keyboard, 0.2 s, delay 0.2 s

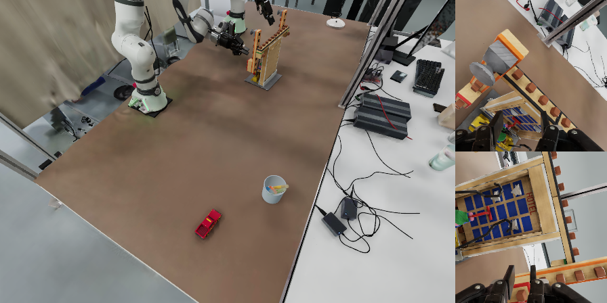R 102 641 1168, 84 17 -51, 2 -96 -28, 24. L 244 535 1280, 48 71 -51, -1 -58 -82, 50. Camera 850, -1 82 58, 100 1 0

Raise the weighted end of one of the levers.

R> d3 f6 w6 k7 q2 j3 L> d1 f20 w10 i3 e3 l7 x1
